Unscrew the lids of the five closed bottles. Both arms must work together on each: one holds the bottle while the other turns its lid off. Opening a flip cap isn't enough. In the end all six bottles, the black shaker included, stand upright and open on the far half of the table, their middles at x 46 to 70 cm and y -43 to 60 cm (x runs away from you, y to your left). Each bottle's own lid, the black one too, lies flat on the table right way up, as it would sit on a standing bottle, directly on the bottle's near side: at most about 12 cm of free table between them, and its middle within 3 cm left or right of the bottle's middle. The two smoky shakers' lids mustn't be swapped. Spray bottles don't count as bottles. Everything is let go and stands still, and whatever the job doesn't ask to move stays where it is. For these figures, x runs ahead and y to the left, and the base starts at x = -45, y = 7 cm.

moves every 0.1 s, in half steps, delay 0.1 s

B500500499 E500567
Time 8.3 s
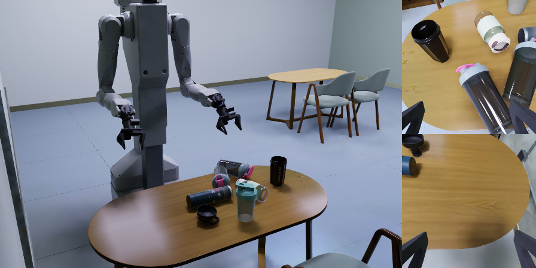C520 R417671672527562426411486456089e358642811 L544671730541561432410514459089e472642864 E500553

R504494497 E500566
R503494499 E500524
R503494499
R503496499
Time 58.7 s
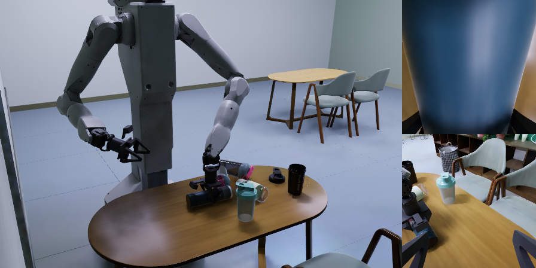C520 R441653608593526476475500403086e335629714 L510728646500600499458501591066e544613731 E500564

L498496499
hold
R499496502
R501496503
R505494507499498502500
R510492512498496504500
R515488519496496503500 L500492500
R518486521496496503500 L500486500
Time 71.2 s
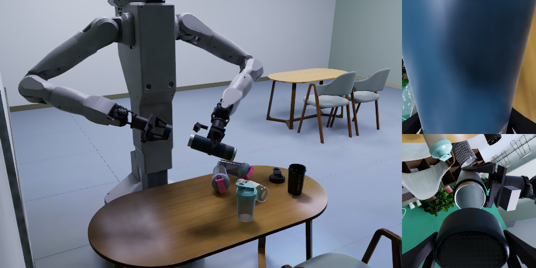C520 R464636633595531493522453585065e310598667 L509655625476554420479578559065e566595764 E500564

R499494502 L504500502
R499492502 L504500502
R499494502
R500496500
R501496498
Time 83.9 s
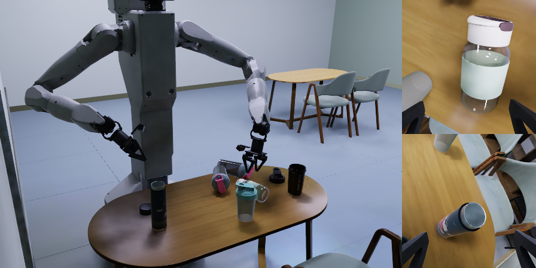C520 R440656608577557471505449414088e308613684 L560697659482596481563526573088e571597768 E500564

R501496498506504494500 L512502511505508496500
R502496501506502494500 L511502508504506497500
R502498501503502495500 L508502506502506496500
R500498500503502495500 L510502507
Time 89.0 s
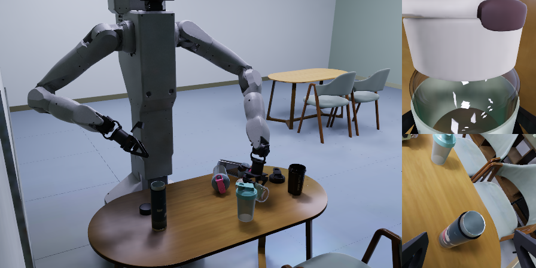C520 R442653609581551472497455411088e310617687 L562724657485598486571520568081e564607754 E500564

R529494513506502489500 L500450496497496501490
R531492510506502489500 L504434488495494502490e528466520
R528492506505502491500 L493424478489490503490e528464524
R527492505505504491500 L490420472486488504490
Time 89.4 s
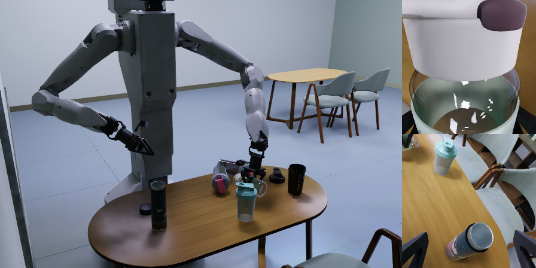C520 R447652612584547473493460409088e313620690 L559715658484598484568522570081e567604758 E500564

R520494504502504492500 L489432474486488504490
R520496506502502492500 L482438479488488505490
R519496508504502493500 L477438479487486507490
R520494506504502493500 L470434475485486510490
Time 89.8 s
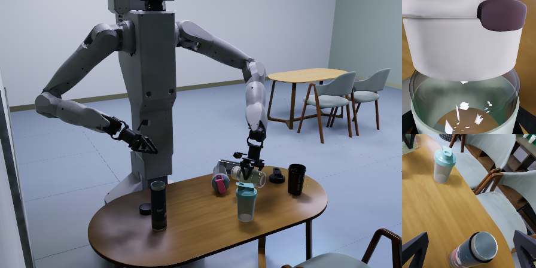C520 R451651613585544472489463408088e316623691 L556702653484595474560530574081e570599762 E500564

R514496503 L483454482490490506490
R516496504503500495500 L481456481490490506490
R518494505503502495500 L474450477487488507490
R520494504504502493500 L464438469485488510490
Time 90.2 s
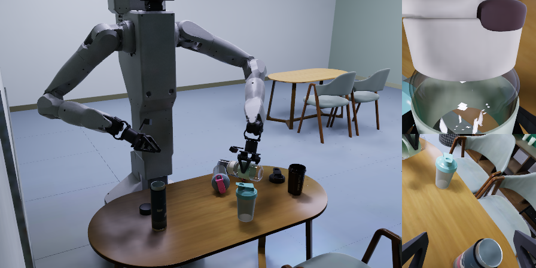C520 R453650615587542473487466407088e318625693 L551692649482592466552539576081e571597766 E500564

R514498503 L477454476489492508490
R514498503503500495500 L476458473489492508490
R518496505503500495500 L468454471487488511490
R521494507504502493500 L458442464484488514490
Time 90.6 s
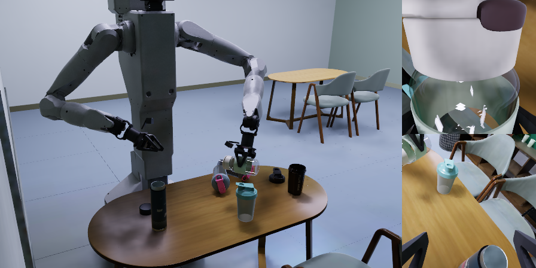C520 R456649616588539473486469406088e320627694 L546683644480588457543547577081e572595767 E500564

R516496504501502494500 L469456472488494510490
R514496503501502494500 L470462471491492509490
R516496504503500495500 L463460464489488512490e490520497
R520496506504500493500 L449450455485488515490e488526493
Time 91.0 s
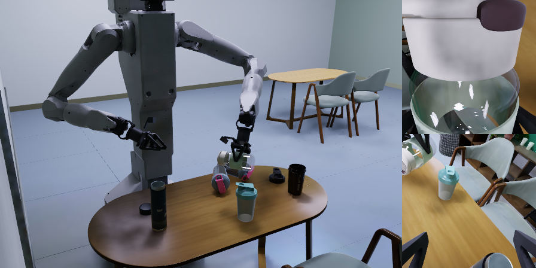C520 R459648617589537474484471406088e323629695 L540675639478583449533555577081e571596768 E500564

R516496504 L453468468489496512490
R514498503503502495500 L448478470489496512490
R516498504503502495500 L450472462488492514490
R520496506504502493500 L442460451484490517490
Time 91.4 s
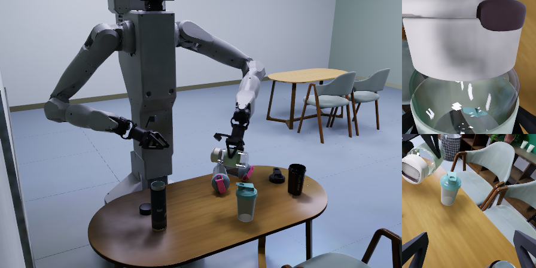C520 R462647619591534474483474405088e325631696 L532670633475578442523563575081e569600767 E500564

R516498504 L455466460487496511490
R515496501503500495500 L450474462488496514490
R517496502503500495500 L447478458489492517490
R519494503504500493500 L443472449486492518490
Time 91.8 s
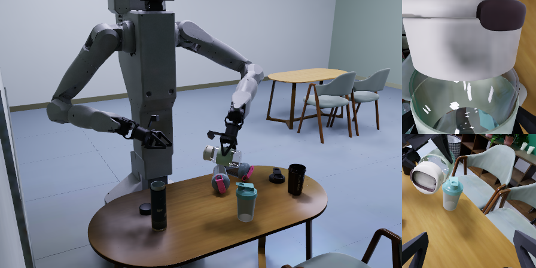C520 R465646620591532475482477404088e327632697 L523665625472571435513569571081e567604763 E500564

R515496506 L453476461489496512490
R512498502502500496500 L457480466489498512490
R512498502502500496500 L463482467489496512490
R512498502 L470482468492496511490
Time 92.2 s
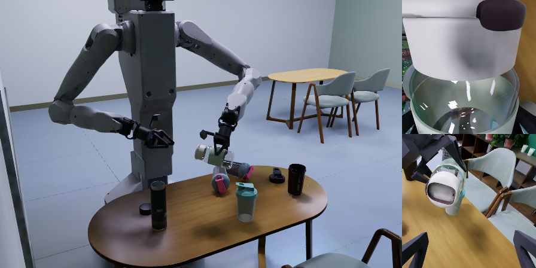C520 R467646621592529475481480404088e329634698 L514662619469565430504574567081e563609759 E500564

R510500503502502496500 L469484470493498510490
R509500500 L471482473491498509490
R507500499 L479484480492498507490
R504502500501500498500 L485488485495500504490
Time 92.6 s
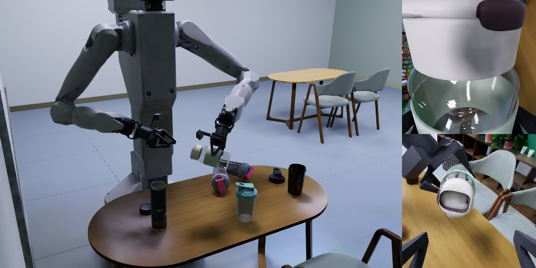C520 R469645622593528475480481404088e330635699 L510660615468560427498576564081e561612757 E500564

R504500500 L488488484495500504490
R505500498 L487486482494500506490
R507500499 L485484481493500505490
R506500501501500498500 L484484483493498505490
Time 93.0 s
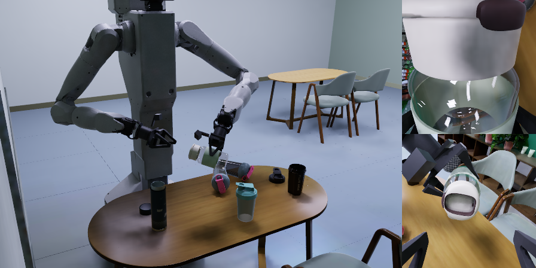C520 R469645622593527476480482404088e331635699 L508660613467559426495577564081e559613756 E500564

R504502500 L489486487495500504490
L494488490
L498488492e494510499
L498488492e494510499
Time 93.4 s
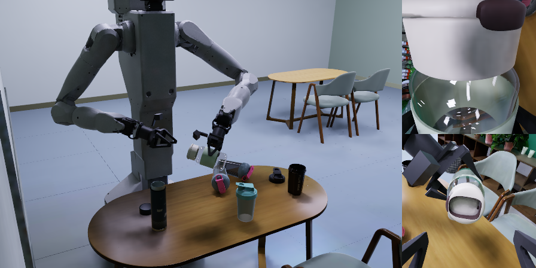C520 R470645622593527476480483404088e331635699 L507660612467558426493577563081e559614755 E500564

L493490492
L491494495
L496492495
L501492494
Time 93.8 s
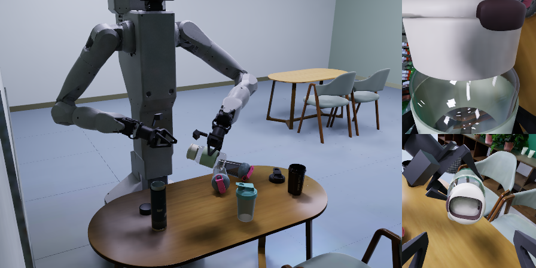C520 R470645622593527476480483404088e331635699 L506659612466557425494578563081e558615755 E500564

L500494496
hold
hold
hold
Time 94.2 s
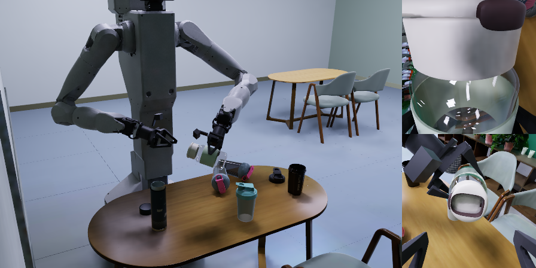C520 R470645622593527476480483404088e332636699 L506658611466557425493578562081e558615755 E500564

L500504500
L500504500
L500504500
L500504500
hold
L502504501
R505504498 L500504500
R510506498 L502504501
R522508496 L500506500
R532510495 L500504500
R541510490499500497500 L500504500
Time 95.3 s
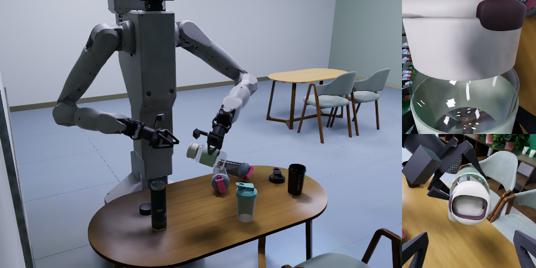C520 R473646622593527476480483403088e334637698 L506658611466556425493578562081e558615755 E500564

R543510487 L500504500
R543510487 L500504500
R543508487 L502504501
R541508488 L500504500
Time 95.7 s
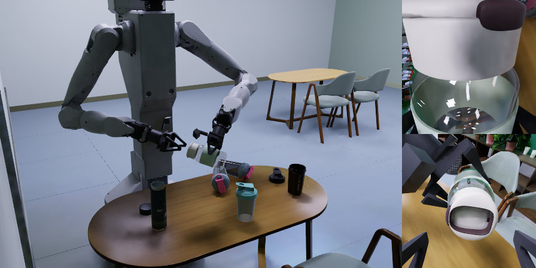C520 R481648620594526476480484403088e342640696 L506658611466556425493578562081e558615755 E500564

R539510487 L500504500
R531508489 L502504501
R525508491 L500504500
R515506492 L500504500
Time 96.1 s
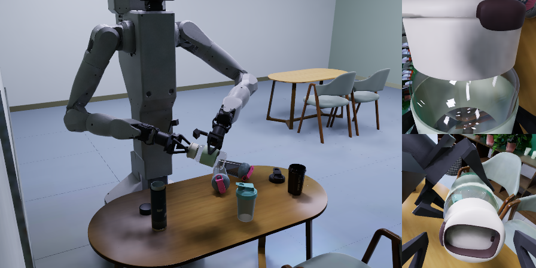C520 R488650619594526476480484403088e348642694 L506658611466556425493578562081e558615755 E500564

R510504494 L500504500
R504502497 L500504500
L500504500
R500504500500500500460 L500504500
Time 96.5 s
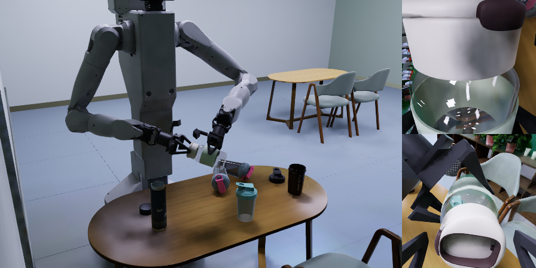C520 R490650618594526476480484403088e350643693 L506658611466556425493578562081e558615755 E500564

R500504500500500500460 L500504500
R500504500500500500460 L500504500
R500504500500500500460 L499504502
R500504500500500500460 L500504500
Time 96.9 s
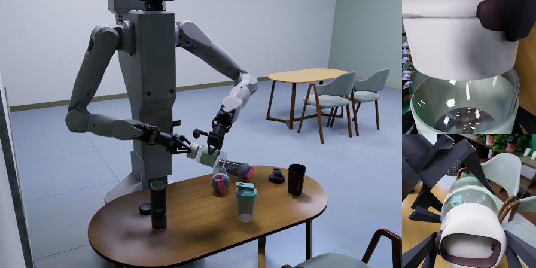C520 R490650618594526476480484403066e350643693 L506658611466556425493578562081e558615755 E500564

R500504500500500500460 L500504500
R500504500 L499504502
R500504500 L500504500
R500504500 L500504500
L500504500
L500504500
L500504500
R500504500479494505490
R500504500456488510490 L500504500
R498502499423480520490 L499504502
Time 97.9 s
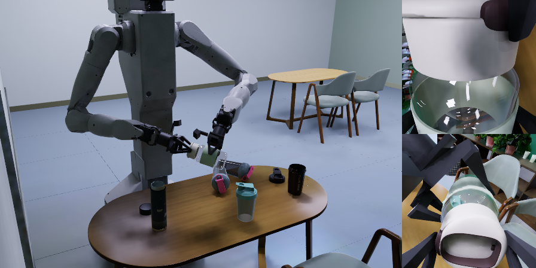C520 R490650618594525476482474405066e349642691 L506658611466557425494578562081e558615755 E500564

R496502498403474525490
R496500495395470528490 L498502499
R495498493403472525490
R496496491440482515490
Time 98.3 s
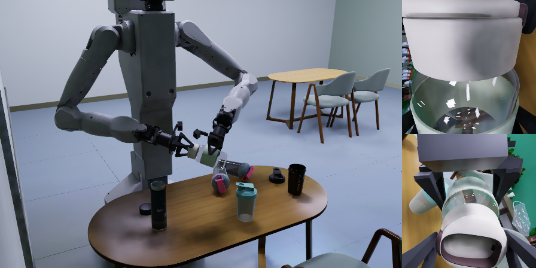C520 R490651619594525476507419442066e341635678 L507658611466557425493578562081e558615755 E500564

R496496491440484515490 L503504499
R499498493453490511490 L504504500
R498498495440484515490 L504508502
R498498495453488511490 L504506500
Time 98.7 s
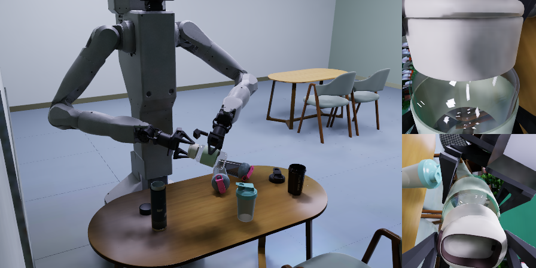C520 R490651619594526476521404481066e338630670 L506658611466556425493578562081e558615755 E500564

R499494493442484515490 L504506500
R498496492456488510490 L505506498
R500494491442484512490 L507506499
R499496493454488509490 L505504498
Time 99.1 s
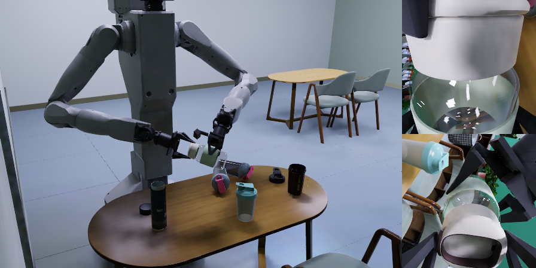C520 R490651619594526476531407520066e336626664 L507658611466556425493578562081e558615755 E500564

R499492493441484514490 L506506501
R498494492453488511490 L502504501
R500494491441484514490 L499504502
R499496493453488511490 L498504499
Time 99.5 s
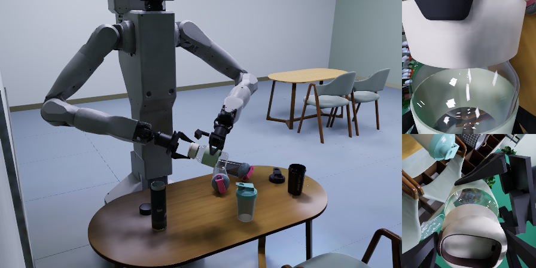C520 R490652619594526477535425556066e335622658 L508658611466557425493578562081e558614755 E500564

R500492491457490509490 L497504501
R499494493454488509490 L498504499
R498492492468492505490 L498504499
R494490494490498502490 L498504499
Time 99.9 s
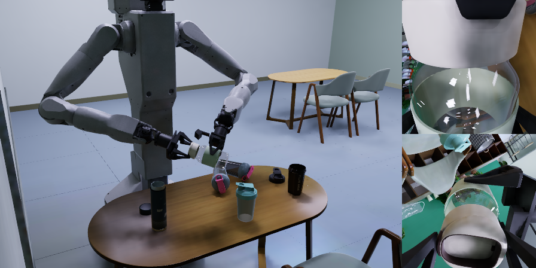C520 R490652618594526477534450579066e334619654 L508658610466556425493578562081e558614755 E500564

R485490499 L500504500
R477490501 L502506501
R466484504 L506506501
R460478506 L509504500
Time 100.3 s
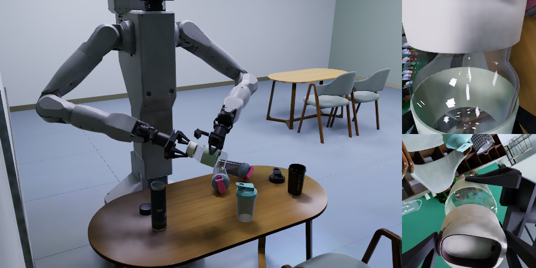C520 R487651619594527477533452581066e331616653 L507658610465556425493579561081e558614755 E500564

R458472507 L517500498
R460474508 L521494495
R464482508 L522490493
R471488507 L524490493
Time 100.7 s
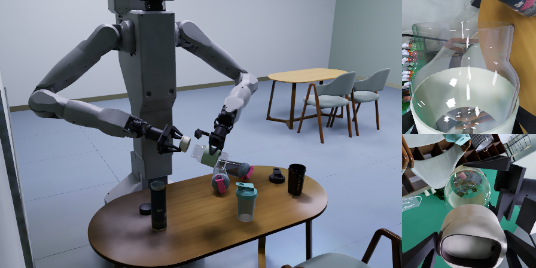C520 R480645620594526477533452581066e324611654 L508658610465557425494578562081e558614755 E500564

R477490506 L522492493
R481490506 L519494494
R484490505 L514492494
R485492503 L514492494
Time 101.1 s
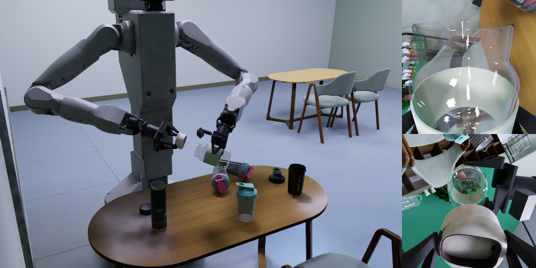C520 R476642621594526477533452581066e320607654 L510657610465557425494578562081e559613755 E500564

R487496502 L514494494
R488496501 L514496496
R487494502 L516494495
R489494503 L514494496
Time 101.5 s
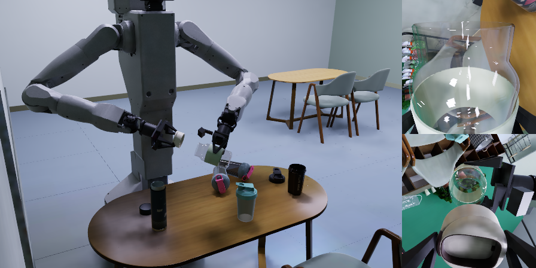C520 R473640621594526477533452581066e318605654 L511656610465557425494578562081e559613755 E500564

R495498502 L512494495
R497504501 L509498496
R499504502 L509498496
L508500498
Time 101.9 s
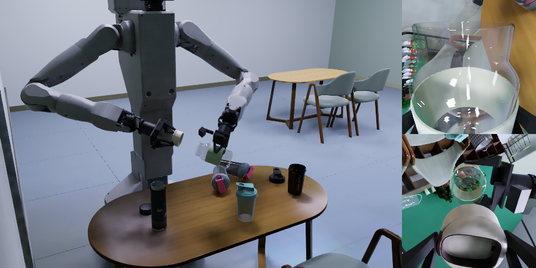C520 R473639622594526477533452581066e317604654 L512655609465557425494578562081e560613755 E500564

L505500498
hold
hold
hold
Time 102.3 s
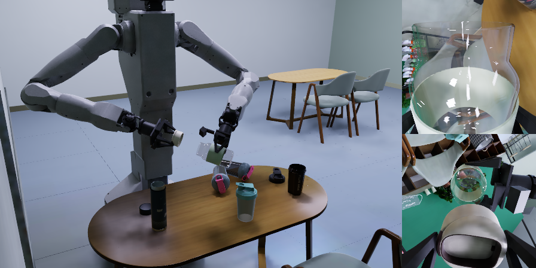C520 R472639622594526477533452581066e317604654 L513655609466556425493578562081e560612755 E500564

hold
R500510500501502503490 L496506498500498504490
R499518502502502505490 L492508498500498509490
R496536507505504512490 L481518497500498518490
R494552511508506518490 L469528499500498525490
R495566518510506524490 L456534497502498535490
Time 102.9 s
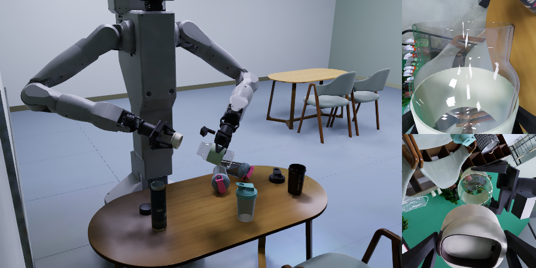C520 R471643621591532474539453579066e317605654 L513655608463552423486578561081e558614755 E500564

R496572520511506526490 L451536499503500540490
R497572519512506529490 L452540497506500540490
R497570519511506526490 L452540497506502540490
R498570517511508526490 L453534495506502540490
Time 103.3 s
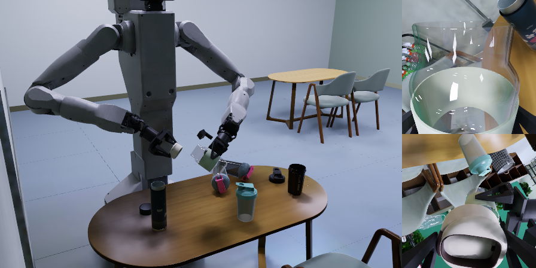C520 R470657625582551473552455573066e320609655 L505661607450542424465570562081e552620754 E500564

R499570515511508526490 L454530493506502540490
R500568516511506526490 L450534496509504539490
R500568513511504526490 L449536498511506540490
R501568512513504527490 L450534496511508540490
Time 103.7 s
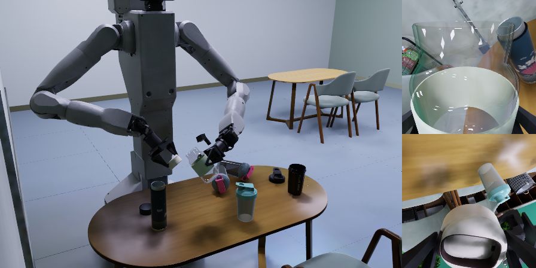C520 R468671628568568473565461566066e325614657 L497666606440531426448554566081e545626751 E500564

R501568512513506527490 L451532494511508540490
R501566514511506526490 L451532494512510538490
R500566516512504524490 L448530495512512538490
R500568516514504525490 L448530495512512536490
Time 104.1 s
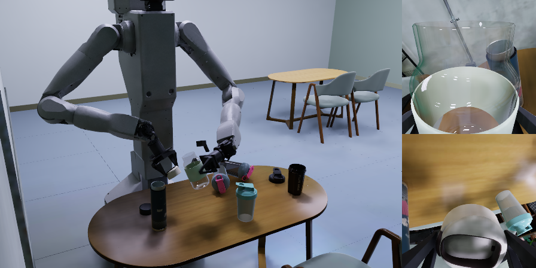C520 R466685631552582477575470559066e333620657 L489671605429518432439533572081e537631746 E500564

R501568512513504527490 L449528493514512537490
R502568513513504527490 L451532494513514534490
R503566515514504525490 L455534492513514532490
R501566514513504523490 L464550492510512524490
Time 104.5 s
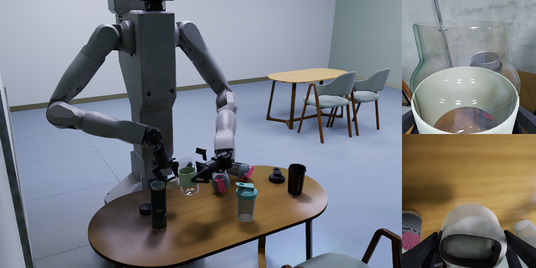C520 R464698634533593484582480553066e341626658 L482678604421507439440510579081e529635739 E500564

R502564513513504523490 L470564493507508517490
R502542508508502515490 L477548497504506509490e452516467
R506534506507500513490 L481552501502504505490
R502536508509500514490 L486560501
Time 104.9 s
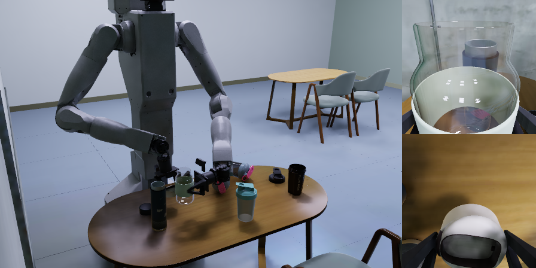C520 R464709637519598491586488549066e350631660 L479688603418501443443501582081e519637730 E500564

R498546504508504518490 L486578501
R503530504506502510490 L485554503
R505532507506500510490 L483546498
R501540507509500514490 L486554497
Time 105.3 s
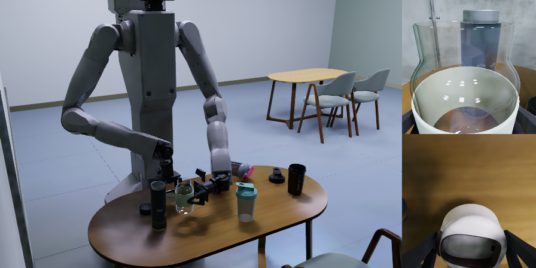C520 R463716638509599496588494547066e356633661 L478700604418501443443500582081e511637723 E500564

R499538502507500513490 L488554496
R506532506505500507490 L483544498
R504532505503500506490 L484536496
R504530500 L485526490
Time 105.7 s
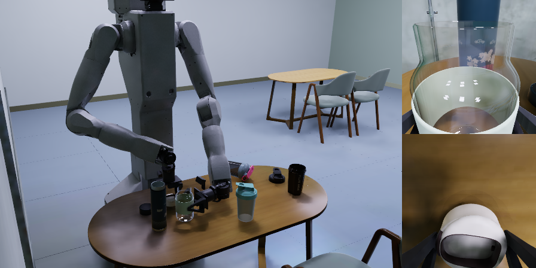C520 R462723639502600500589498546066e360635661 L479710605418501443443500582081e502634710 E500564

R503524499e507512483 L484518492e464490444
R504520497e503506481 L488516498e475496462
R505512498 L486518504
R503512495 L484510505
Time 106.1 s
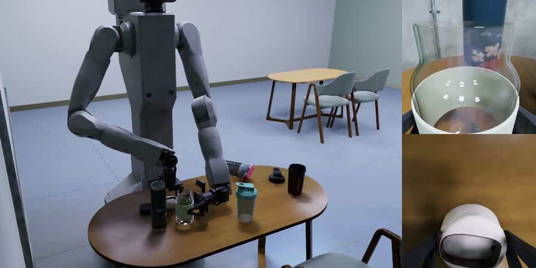C520 R462726639500600501589499546066e362636660 L478712602419500442442500581081e496630700 E500564

R502512496 L489510508
R502512496498500499524 L491510509502504501514
R502512496498500499524 L491510509502504501510
R500512496498500499522 L491510509502504501509
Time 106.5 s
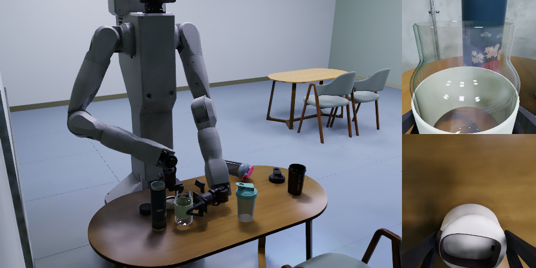C520 R462726639500600501589499546076e362636659 L477712602418499442442500582083e496631699 E500564

R500506500500500500505 L494510508
L497508505
L498508504
L499506502
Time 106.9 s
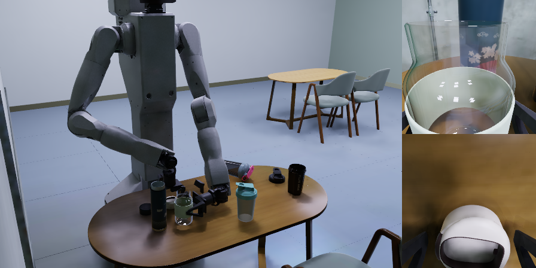C520 R462727639500600501589499546088e362637659 L477712602418499443443500582088e496631700 E500564

L499506502
L499506502
R500496500 L506502506
R500490500 L515498510
R497474496 L536490521
R500458500 L558490544
R496448491499502497500e480484483 L577498568505496496500e592542630
